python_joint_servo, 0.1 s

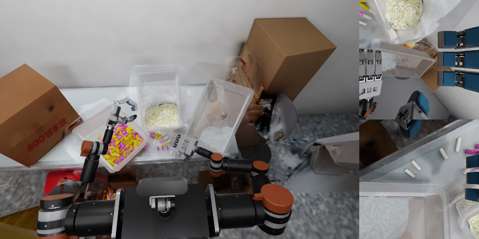R joints 147 -76 -1 92 -7 -29 -135, 427 -119 116, 18 -38 -91, -91 -42 0, 106, tips -101 -45 146, -141 -171 142, -114 -189 139, -84 -204 137. L joints -113 -74 -76 99 24 4 76, 572 181 396, 2 -92 -40, 100 -1 7, 26, tips -99 68 134, -93 106 130, -66 120 127, -39 133 120. Camera -103 -37 1370, 53 -4 -84, -5 -100 1
right.servo_j([2.563, -1.320, -0.022, 1.611, -0.126, -0.503, -2.363])
right.gripper.move(0.106)
right.move_thumb(-0.101, -0.045, 0.146)
right.move_index(-0.141, -0.171, 0.142)
right.move_middle(-0.114, -0.189, 0.139)
right.move_ring(-0.084, -0.204, 0.137)
left.servo_j([-1.968, -1.291, -1.327, 1.720, 0.416, 0.062, 1.320])
left.gripper.move(0.026)
left.move_thumb(-0.099, 0.068, 0.134)
left.move_index(-0.093, 0.106, 0.130)
left.move_middle(-0.066, 0.120, 0.127)
left.move_ring(-0.039, 0.133, 0.120)

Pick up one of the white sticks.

right.gripper.move(0.109)
right.move_index(-0.141, -0.170, 0.142)
right.move_middle(-0.113, -0.189, 0.139)
left.servo_j([-2.001, -1.287, -1.243, 1.735, 0.646, 0.118, 1.243])
left.gripper.move(0.028)
left.move_thumb(-0.100, 0.069, 0.133)
left.move_middle(-0.066, 0.119, 0.127)
